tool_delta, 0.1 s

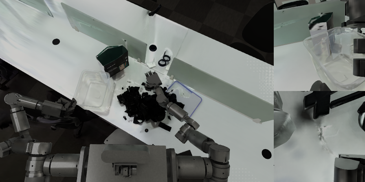R 138 1323 567, 5 100 -1, -18 -1 -98, 91, tips -60 -44 148, -88 -148 147, -64 -167 144, -6 -90 64. L -454 1073 328, 0 62 78, 100 -1 1, 44, tips -58 83 128, -63 133 123, -41 158 128, -11 105 32. Camera 1348, 1 94 35, 100 -1 0

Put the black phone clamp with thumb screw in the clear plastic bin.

R499498501500500500499t501499500i503504499m503505500r500500500 L500500500500500500501t500501499i500499500m500499500r500500500
